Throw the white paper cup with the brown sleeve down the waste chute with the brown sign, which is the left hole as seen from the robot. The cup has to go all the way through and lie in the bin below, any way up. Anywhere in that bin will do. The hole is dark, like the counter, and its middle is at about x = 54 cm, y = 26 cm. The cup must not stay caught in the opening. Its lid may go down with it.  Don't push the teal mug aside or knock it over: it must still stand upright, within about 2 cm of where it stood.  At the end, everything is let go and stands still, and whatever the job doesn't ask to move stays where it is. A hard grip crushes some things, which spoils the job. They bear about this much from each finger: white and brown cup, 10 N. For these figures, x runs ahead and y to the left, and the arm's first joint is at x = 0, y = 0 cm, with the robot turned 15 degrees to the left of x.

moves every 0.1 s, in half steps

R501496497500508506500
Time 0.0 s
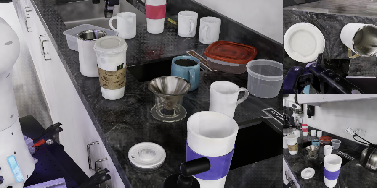C530 R473574490485598512455483587089e406479396

R503494492500516511500
R509486481501530519500
R512480471502540527500
R519474457503546533500
R525470446504548535500
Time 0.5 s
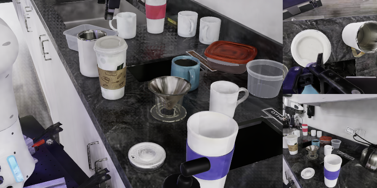C530 R476574485477596516474478594089e406479396

R531472438504548535500
R535476432502550536500
R535486427502550536500
R535494427502550536500
R536504429504548535500
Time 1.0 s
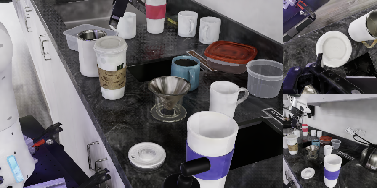C530 R483572471465590526507475597089e408479396

R536514431504548535500
R535524434502548536500
R532532435502550536500
R528544441503550538500
R525552446503550538500
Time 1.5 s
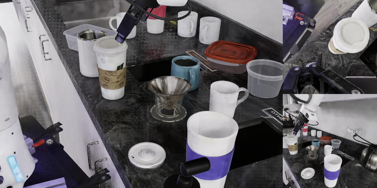C530 R491578457458582539539478589089e414478398

R516566461504550537500
R509570475504546535500
R504554490502536527500
R500550504501534523500
R498540516499534520500
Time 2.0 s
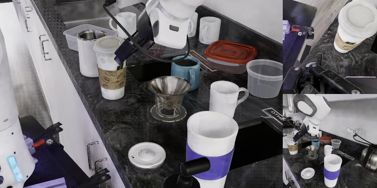C530 R492590452454574550561486578089e423477401

R493536520501532519500
R493526516500526515500
R495522515502526514500
R497516514502528514500
R495514515502528514500
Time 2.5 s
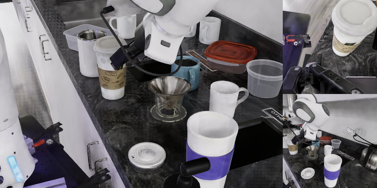C530 R491595455455569556572492569089e426477403

R495514515500526515500
R496512512501524513500
R496510512500526515500
R496508512501530517500
R497506510501526513500
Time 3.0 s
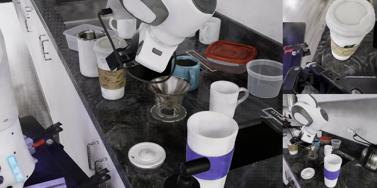C530 R490597458456565562580498559089e428477404

R500502506501518508500
R502500504500512504500
R503498503499510503500
R505498502501510502500
R503498503501508502500
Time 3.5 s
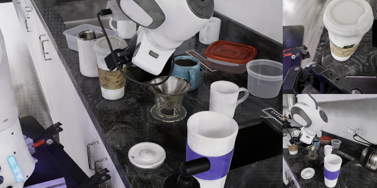C530 R490598458458564564583500556089e428477403

R501496502501506502500
hold
hold
hold
hold
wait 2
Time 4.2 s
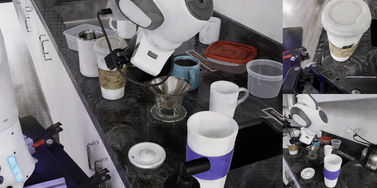C530 R490598458458564565584500554089e427477403

hold
hold
hold
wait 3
R499506503
R497512508
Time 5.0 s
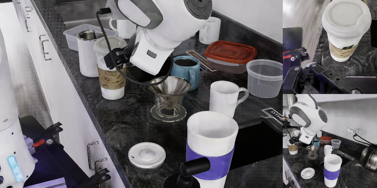C530 R490597458459564565584500554089e427477403

R489522520
R483534533
R474546547
R467558557
R464566560
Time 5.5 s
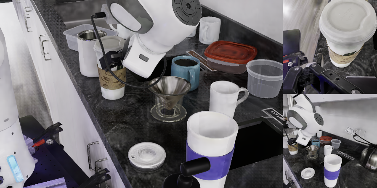C530 R486602464460564566586501551089e428477405

R464570560499494498500
R468566554501494497500
R470562549501494497500
R479550539501494497500
R486540529501492497500
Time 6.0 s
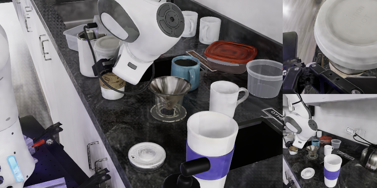C530 R480611473460564565586502551089e432478409

R492528518501492497491
R496520512503494497491
R500516511503494497493
R502514510503494497500
R501514508503494497500
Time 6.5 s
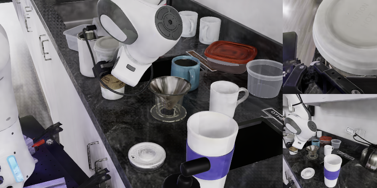C530 R479612474460564565586502551080e433478410

R501514508503494497500
R501512508501494497500
R500510506
R505504507
R506500504
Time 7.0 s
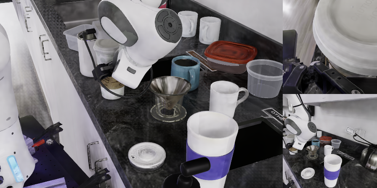C530 R479614474459564565584500554080e435478412

R505492502
R503486501
R500476500
R497464499
R495442498
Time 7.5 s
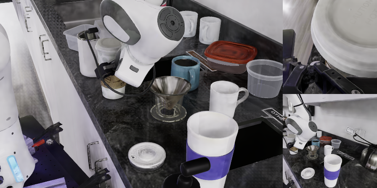C530 R481613475460564565584499554080e435478412

R492422497
R489416494
R485420491
R484440487
R482460483498500505500
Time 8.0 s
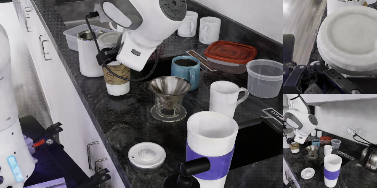C530 R482604477461564566584497554080e428477407

R479474481496500506500
R479482481497500508500
R479484481497502508500
R479484481497502508500
R484486483498502505500
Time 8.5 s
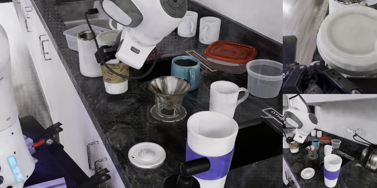C530 R481602476459564565584499554080e426477406

R487488488
R491492493
R495496498
hold
hold
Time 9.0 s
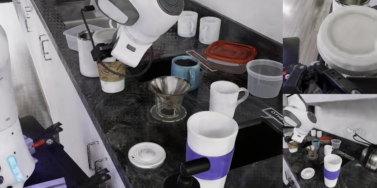C530 R479600475459564565585500553080e423477404

R504504500
R504504500
R504504500
R504504500
R504504500
R504504500
R503504501
R503504501
R503504503
R503502503
R505500502
R505500502
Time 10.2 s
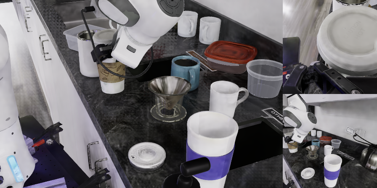C530 R479601474459564565585501553080e424477404

R503500503
hold
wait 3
R506500510
R512500519500504500500
R530500542500510500500
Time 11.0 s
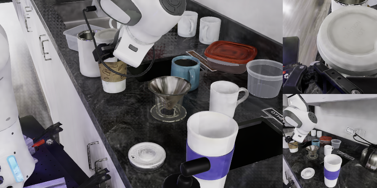C530 R480601475459564565584500553080e425477405

R547500563500516500500
R543502556500514500500
R546506565498516501500
R553506571497520503500
R559506580497524503500
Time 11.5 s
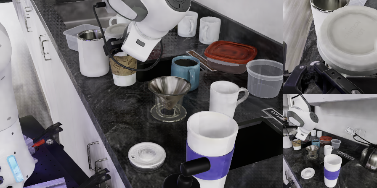C530 R488600485464564568588498548080e430478409

R563504584497524503500
R564506588497526503500
R567506589497526503500
R551506566498520505500
R551508566498520505500
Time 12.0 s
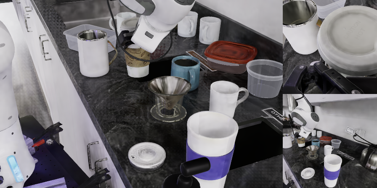C530 R498601499471564571592498539080e437479416

R556512568498524505500
R561512574497526503500
R561520579497524503500
R555526577498522505500
R550530568498522505500
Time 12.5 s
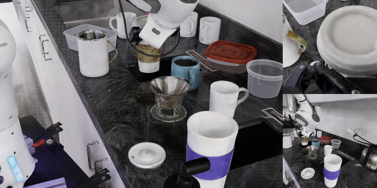C530 R507603511478564574595498530080e443482423

R543536552498520505500
R534536540498516505500
R527532530500514504500
R520524522499512503500
R515520515499510503500
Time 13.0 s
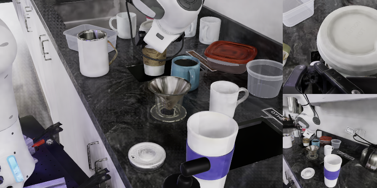C530 R511608517481564574597500525080e449485429

R511518511500508500500
R508518508500508500500
R507520506500508500500
R505520507499508498500
R505518507501506497500
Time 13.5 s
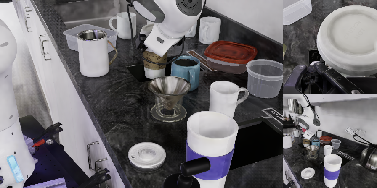C530 R512612517481564574597501524080e450487431

R505514507501506497500
R504508505
R506504504499506498500
R506502504499506498500
R506500504
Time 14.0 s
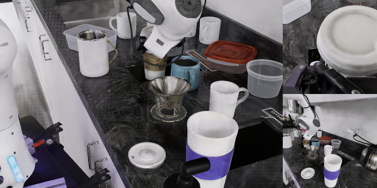C530 R512613517482564574597501524080e451487431

R504502505
R502500504
hold
hold
hold
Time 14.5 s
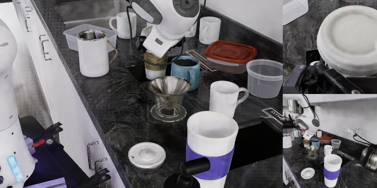C530 R512613518484565574598500522080e451487432

hold
hold
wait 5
R499500498501500502509
R499500498502500499509
R499498498502500499507
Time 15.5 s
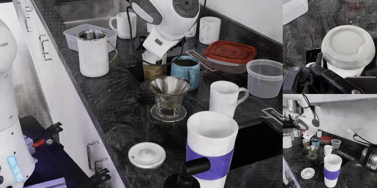C530 R512613518484565575598500521089e451487432

hold
hold
hold
hold
hold
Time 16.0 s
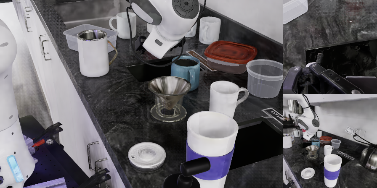C530 R512613518484564575598500521089e451487432

hold
hold
R501486487
R505476474
R509454449
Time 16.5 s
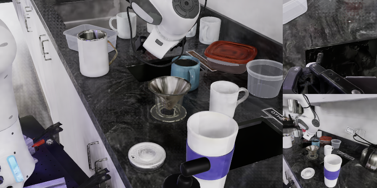C530 R513612516485564575598499520089e450487430

R512434428
R509432423
R503436429
R494456453496498506500
R487476473495498509500
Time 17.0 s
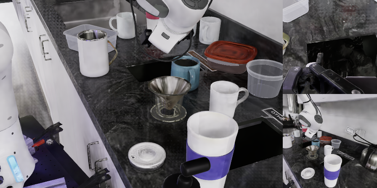C530 R517603506486563576598496521089e446483423

R487490488495498509500
R489498494494498507500
R492500492494500507500
R493500494494500507500
R494498496496500506500
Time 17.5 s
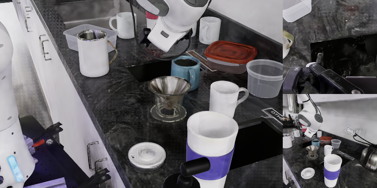C530 R515602505484564575598499521089e444482422

R497496497
R500496500
hold
hold
hold
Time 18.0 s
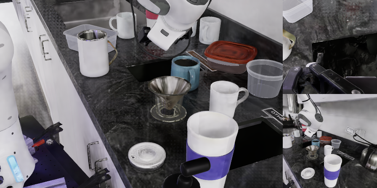C530 R515602504483564575598501521089e444482422

hold
hold
hold
hold
hold
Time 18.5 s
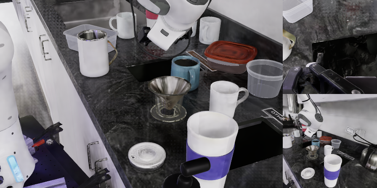C530 R515602505483564575598501521089e444482422

hold
hold
hold
hold
hold
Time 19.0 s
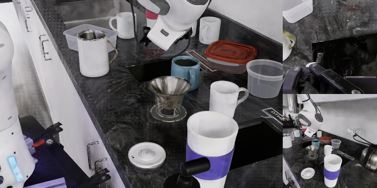C530 R515602505483564575598501521089e444482422

hold
hold
hold
hold
hold
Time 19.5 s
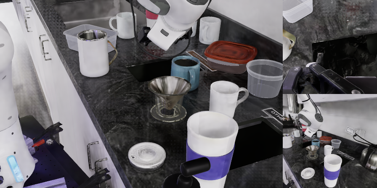C530 R515602505483564575598501521089e444482422

done
